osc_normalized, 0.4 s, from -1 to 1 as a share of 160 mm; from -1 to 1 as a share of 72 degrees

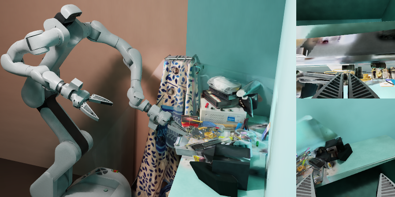R 344 -265 301, 92 1 -38, -10 -96 -28, 119. L 674 68 86, 88 0 -47, 0 100 0, 9. Camera 1074 -1599 916, -33 88 -34, 94 35 0

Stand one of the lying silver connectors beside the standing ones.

[0.000, 0.000, 0.000, 0.000, 0.000, 0.000, -0.98, 0.018, 0.005, -0.039, 0.000, 0.000, 0.000, 0.91]
